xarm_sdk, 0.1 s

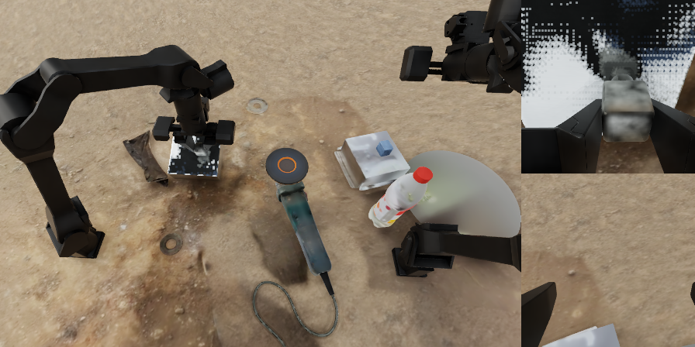R 345 -385 288, 76 1 -65, 0 -100 -1, 86. L 238 136 101, -4 2 -100, 0 -100 -2, 24. Camera -167 -40 659, 52 2 -85, 5 -100 0
right.set_servo_cartesian([345.2, -385.3, 287.6, -179.5, -49.8, -0.2])
right.set_gripper_position(850)
left.set_servo_cartesian([238.0, 135.8, 101.1, -178.7, 2.0, -0.2])
left.set_gripper_position(239)

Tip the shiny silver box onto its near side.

right.set_servo_cartesian([345.2, -385.5, 287.5, -179.5, -49.9, -0.2])
left.set_servo_cartesian([227.8, 136.3, 106.0, -178.7, -4.4, -0.4])
left.set_gripper_position(181)
